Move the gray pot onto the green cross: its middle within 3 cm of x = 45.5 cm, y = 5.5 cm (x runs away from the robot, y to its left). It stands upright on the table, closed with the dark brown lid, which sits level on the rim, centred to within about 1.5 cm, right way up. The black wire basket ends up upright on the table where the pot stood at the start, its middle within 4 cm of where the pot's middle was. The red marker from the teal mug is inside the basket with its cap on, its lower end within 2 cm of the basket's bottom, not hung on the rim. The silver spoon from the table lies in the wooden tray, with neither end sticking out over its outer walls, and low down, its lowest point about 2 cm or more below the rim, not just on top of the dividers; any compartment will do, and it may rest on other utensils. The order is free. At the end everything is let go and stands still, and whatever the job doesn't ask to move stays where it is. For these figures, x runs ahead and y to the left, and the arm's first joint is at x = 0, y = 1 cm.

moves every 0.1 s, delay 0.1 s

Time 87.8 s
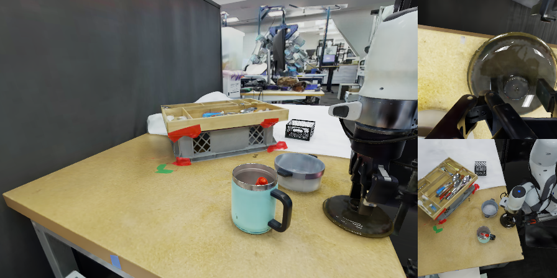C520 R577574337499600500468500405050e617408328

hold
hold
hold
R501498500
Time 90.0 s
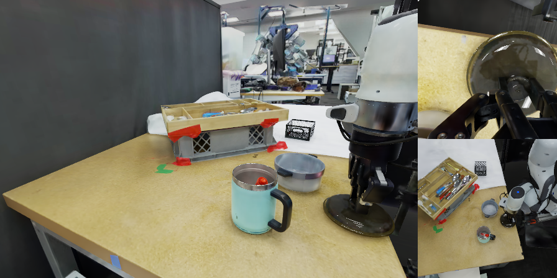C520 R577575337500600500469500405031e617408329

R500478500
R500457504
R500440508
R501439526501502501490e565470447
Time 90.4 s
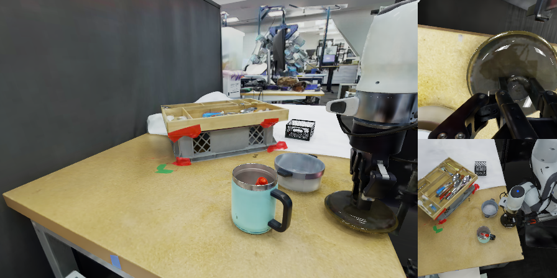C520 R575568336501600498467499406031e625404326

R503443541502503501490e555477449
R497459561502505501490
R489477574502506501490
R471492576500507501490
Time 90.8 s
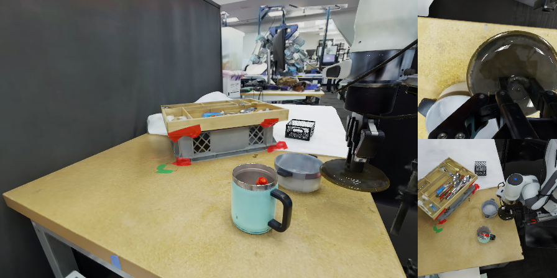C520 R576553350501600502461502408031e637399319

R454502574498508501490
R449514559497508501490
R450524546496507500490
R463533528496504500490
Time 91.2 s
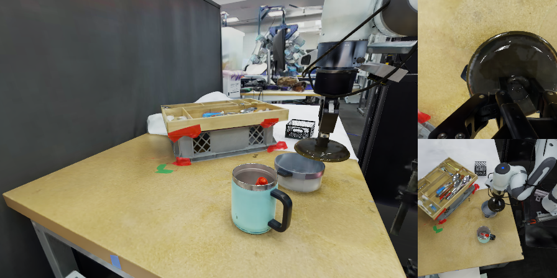C520 R566550369500600503454503411031e635401326

R474537516496502500490
R483531508497501500490
R485522504
R485515504
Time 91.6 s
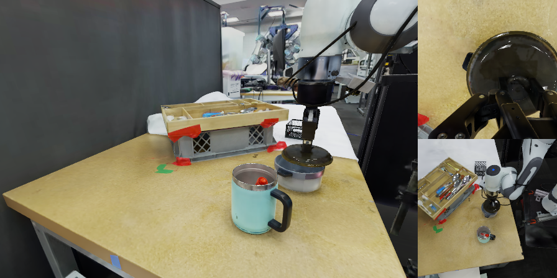C520 R563557372502600500452501412031e629404335

R486510504
R487509504
R488509504
R489509503
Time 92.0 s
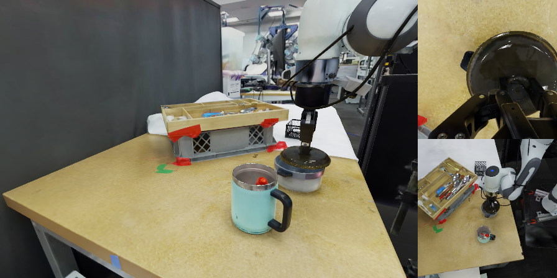C520 R562558373501600500452501412031e627405337

R492508502
R495505502
R498502501
hold
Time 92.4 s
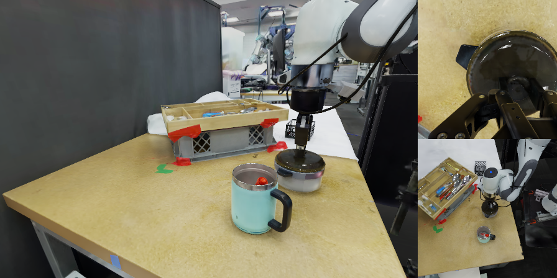C520 R559560373500600500452500412031e626407339

R502498500
R502498499
R502498499
R502498499
R502498499
R502498499
R502498499
R502498499
R502498499500500500516
R502498499500500500516
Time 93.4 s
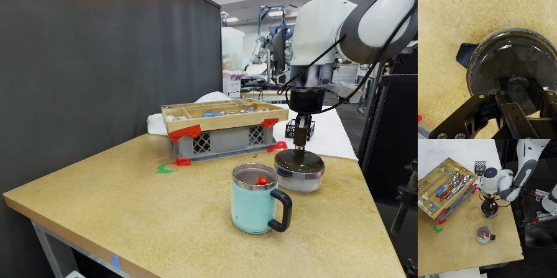C520 R559560373500600500452500412031e625407339

R502498499500500500516
R502498499500500500509
R502499499
R502499499
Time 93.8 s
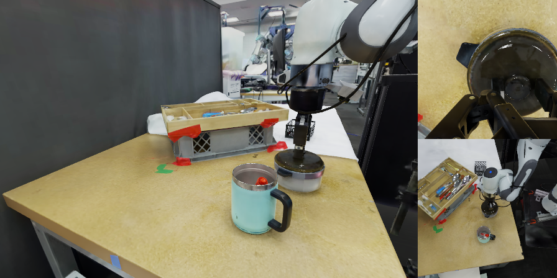C520 R559560373500600500452500412047e626407339

hold
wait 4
R500491500
R500481500
R504471509
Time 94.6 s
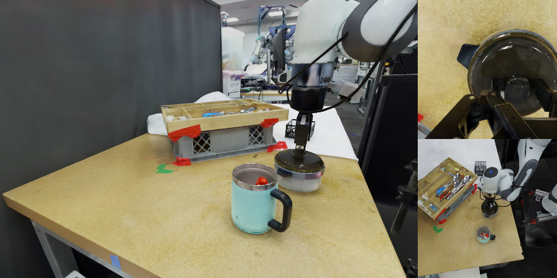C520 R559558373500600500452500412047e627406337

R510464518
R520472538500500499500
R526482554500501499500
R531493568499502499500
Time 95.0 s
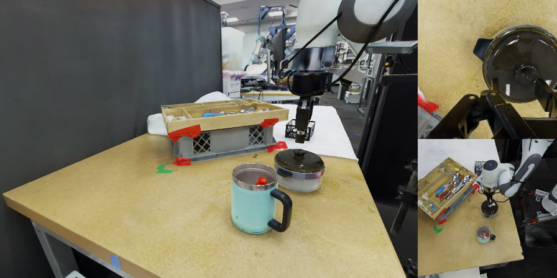C520 R563550381500600502451502413047e632403335

R532500576
R530504581497502500500
R528507582497501500500
R525510583497501500500
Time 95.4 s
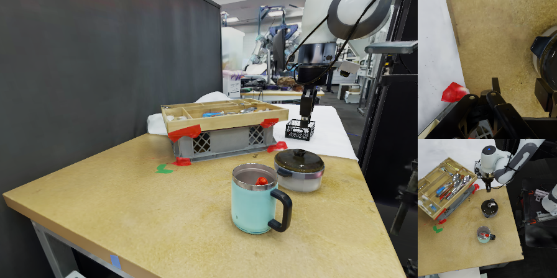C520 R575547404500600503448503415047e635404340

R524511583497501500500
R524512584497501500500
R525512585497501500500
R524513584497501500500
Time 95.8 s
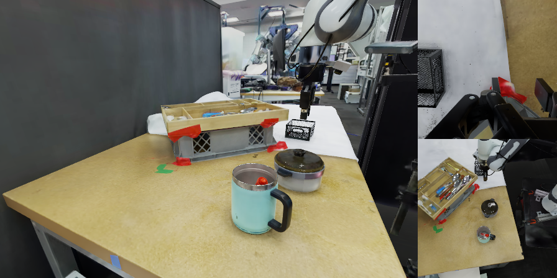C520 R585547427500600503445503416047e637408350

R524513583497501500500
R519515572497501500500
R514516561497501500500
R505521542497500500500
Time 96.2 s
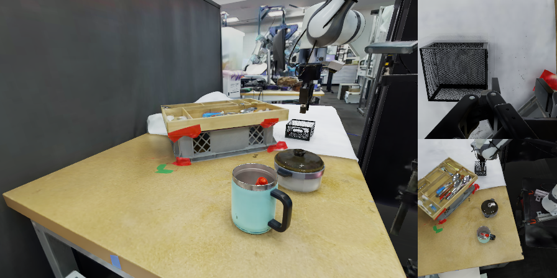C520 R593547447501600503443503418047e638414359

R499524527497499500500
R496522515497498500500
R496517510497498500500
R497512508
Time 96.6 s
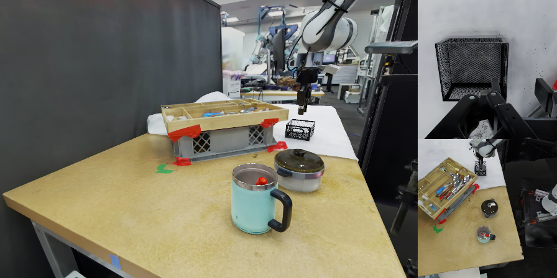C520 R594551452500600502442502418047e637418364

R497509508
R497508507
R498508507
R498508506
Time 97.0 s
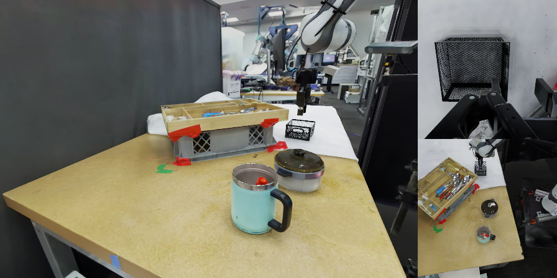C520 R593552453501600501443501418047e637419365

R498507505
R499505503
R499502501
hold
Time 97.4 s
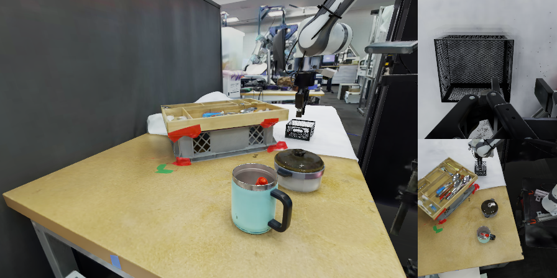C520 R593554454500600499444500417047e636421367

R500497499
R500497498
R501497498
R502498498
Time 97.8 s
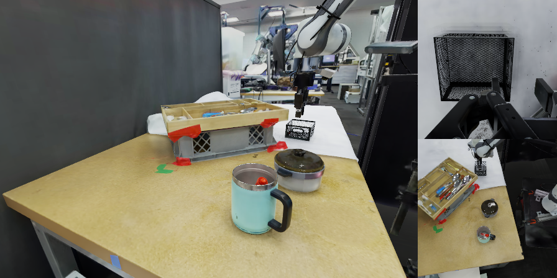C520 R593554455500600500444500417047e636422367

R502498498
R502498498
R501498498
R501498498
R501509498500500500487
R501521498500500500487
R500536498500500500490
R499550500
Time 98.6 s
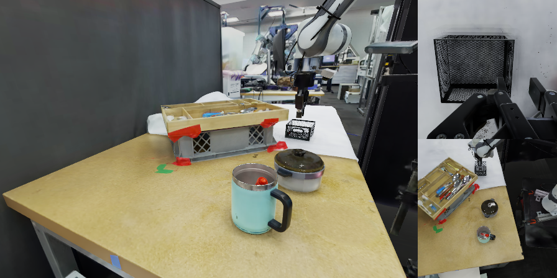C520 R593556454501600499444499417034e636423368

R498552503
R498548505
R497533507
R496520509503500501500
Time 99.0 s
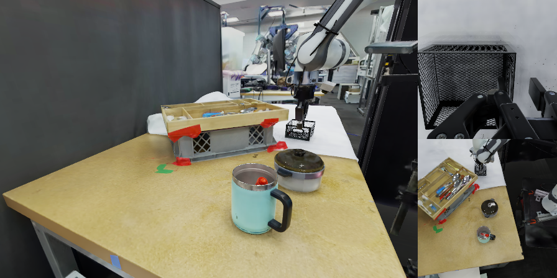C520 R594568452501600497443498418034e634427372

R496510511503500501500
R496506511503500501500
R496506510503500500500
R496506509
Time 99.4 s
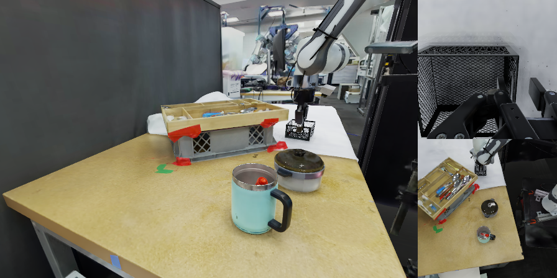C520 R594569452500600498443499418034e634429373

R497507507
R498507505
R500505503
R500502502
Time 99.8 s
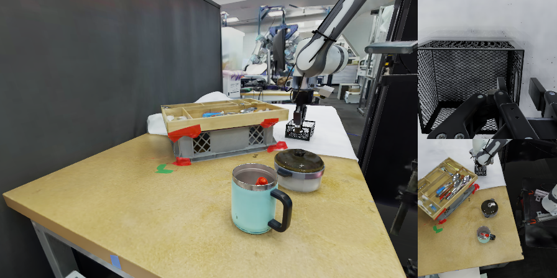C520 R593571454500600500444500417034e633430374

hold
R500498500
R500498499
R501498499
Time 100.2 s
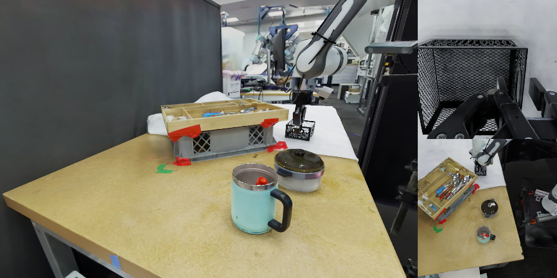C520 R593571455500600500443500418034e633431374

R501499498
R501499499
R501499498
R501499498
R501499498
R501499498500500500466
R501499498500500500466
R501499498500500500470
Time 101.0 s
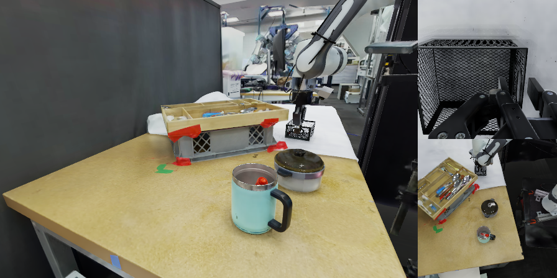C520 R593571455500600500443500418020e633431374

R501499498500500500480
R501499498500500500490
R501499498
R501499498
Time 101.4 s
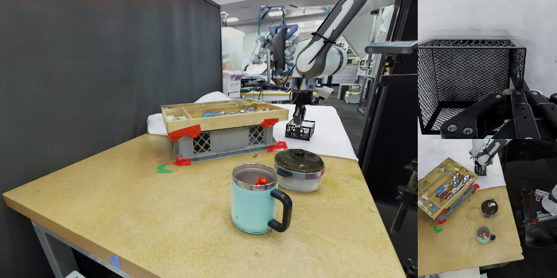C520 R593571455501600500443500418003e633430374

R501499498
R501499498
R501499498
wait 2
R500489499
R499480498
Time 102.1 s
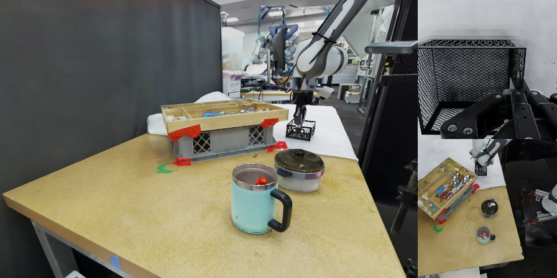C520 R593571454501600500443500418003e633429373

R498478484500504501497
R498479469500508500497
R496485445499513500497
R494491427499517501497
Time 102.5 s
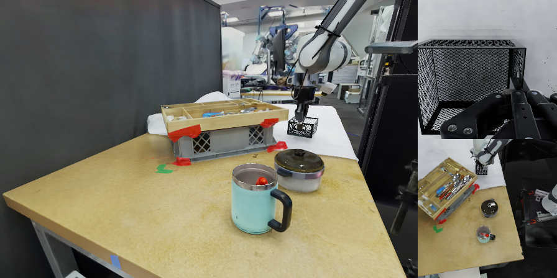C520 R593566448501600500439501421003e633424369

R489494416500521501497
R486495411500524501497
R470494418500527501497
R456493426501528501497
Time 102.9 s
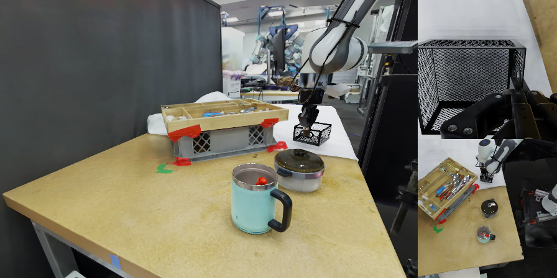C520 R589567424502600499423501436003e630417359

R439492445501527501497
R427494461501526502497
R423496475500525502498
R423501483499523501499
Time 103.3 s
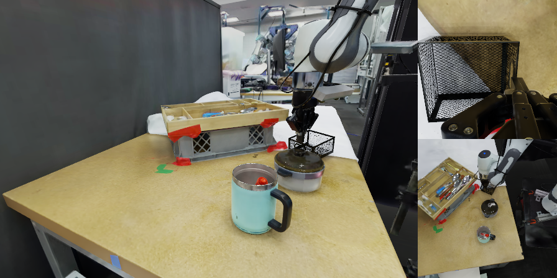C520 R570564407500600501409501458000e623414350

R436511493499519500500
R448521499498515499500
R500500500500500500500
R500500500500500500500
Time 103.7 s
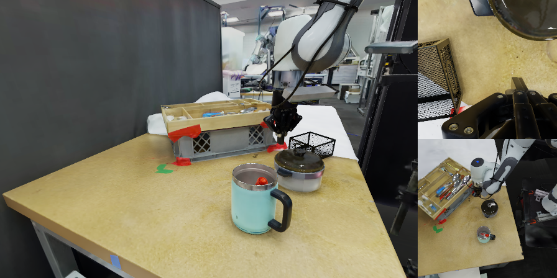C520 R555564402500600502404500471000e617415347

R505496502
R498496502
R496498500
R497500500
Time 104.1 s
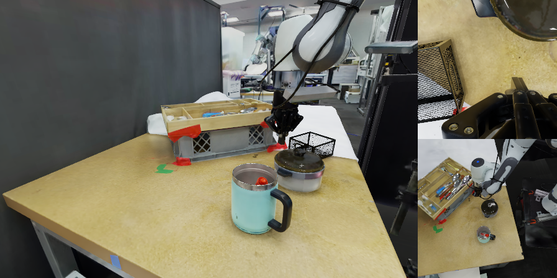C520 R557563402500600503404501472000e617415346

R497500500
R497500500
R498492500499499500534
R500483501499499500534
R511478505499496500531
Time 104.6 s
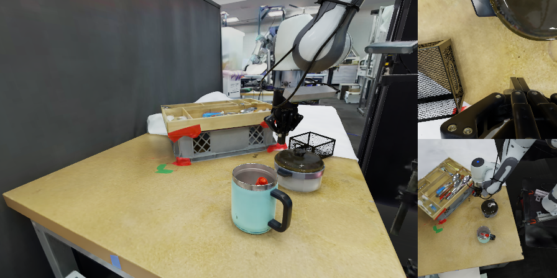C520 R557562403499600504404500472013e618414346

R524476508498493500521
R543482513497488499512
R557489517496485499500
R554505515495486499500
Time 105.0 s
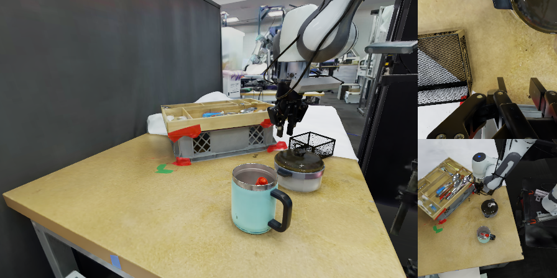C520 R565557407499600504407501463034e622411345

R544519510495489499500
R525532503496493500500
R509541499497495501500
R498541499498497502500
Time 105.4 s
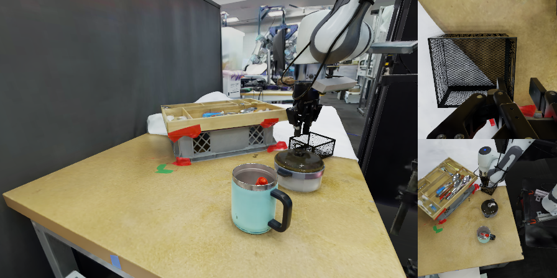C520 R577562410501600501410502455034e626411348

R495538500499498502500
R494527502
R494517504
R493509505
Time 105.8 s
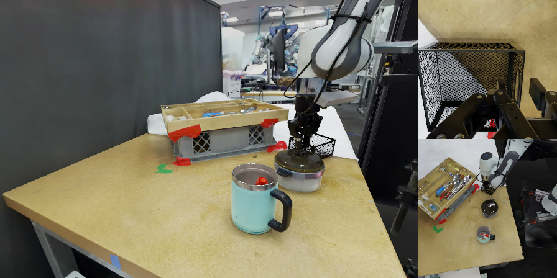C520 R578570408501600501411501455034e623415352

R493505506
R494505506
R496505504
R498504503
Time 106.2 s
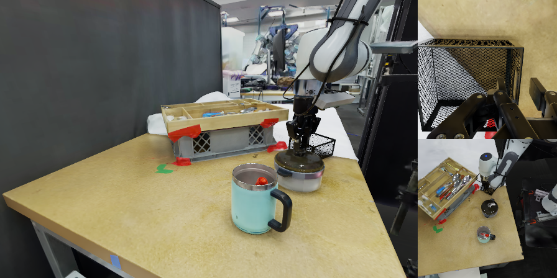C520 R576570410500600501411500454034e622416353

R500503501
hold
hold
hold
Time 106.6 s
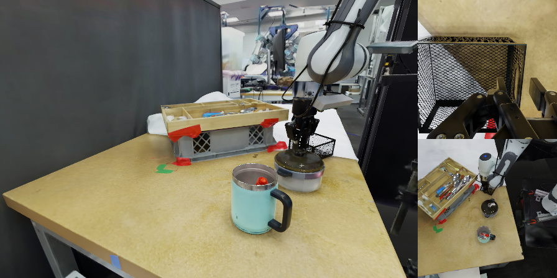C520 R576572410499600500411500454034e622417355

R500498499
R500498499
R500498499
R501498499
R501498500
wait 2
R501498499500500500466
R501498500500500500466
R501498499500500500469
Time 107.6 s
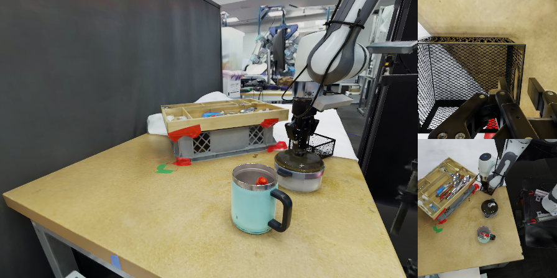C520 R576572410499600500411499454020e622417355

R501498499500500500479
R501499499500500500489
hold
hold
